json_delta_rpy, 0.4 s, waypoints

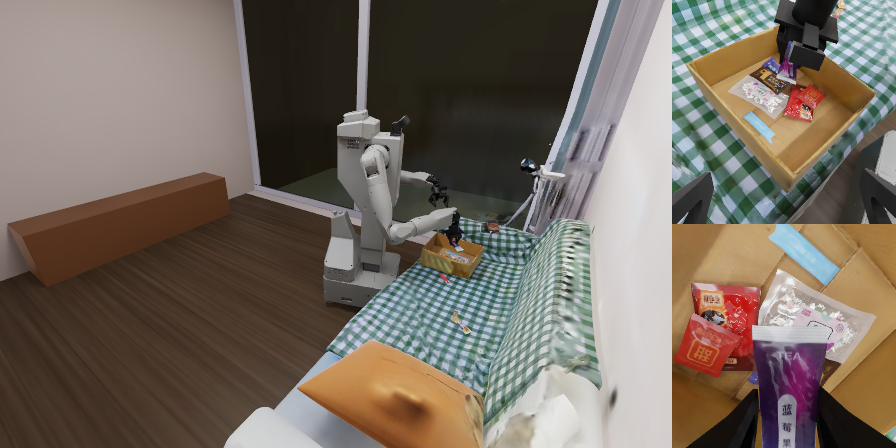R 525 -47 168, 15 13 -98, 92 34 19, 35. L 427 193 322, 33 -75 -57, -88 -46 9, 89. Base. Camera 313 -1976 1154, -26 86 -43, 96 29 0

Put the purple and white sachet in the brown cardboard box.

{"right": {"position": {"x": -0.4, "y": -1.4, "z": -73.8}, "rotation": {"roll": -1.1, "pitch": 1.0, "yaw": -0.1}, "grip": 0.32}, "left": {"position": {"x": 0.1, "y": 0.1, "z": 0.0}, "rotation": {"roll": 0.0, "pitch": 0.1, "yaw": 0.0}}}
